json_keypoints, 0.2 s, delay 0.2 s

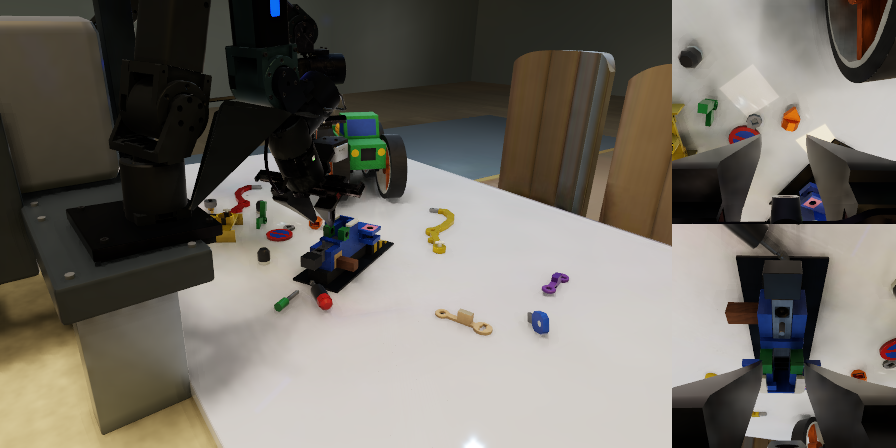R 264 -164 107, 45 18 -87, -39 92 -1, 30. L 407 83 128, -6 -18 -98, 83 -56 5, 37. Camera -146 -737 383, 56 74 -37, 79 -61 0
{"right": {"points": [210.0, -186.1, 211.4, 273.9, -186.8, 106.8, 254.7, -141.1, 106.5]}, "left": {"points": [414.2, 104.4, 246.4, 430.5, 67.2, 129.9, 383.6, 99.1, 127.0]}}

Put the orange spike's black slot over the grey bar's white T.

{"right": {"points": [211.4, -186.0, 213.7, 277.1, -186.5, 110.3, 258.3, -140.7, 110.0]}, "left": {"points": [417.4, 66.3, 201.0, 417.1, 25.7, 84.5, 376.8, 65.9, 84.5]}}
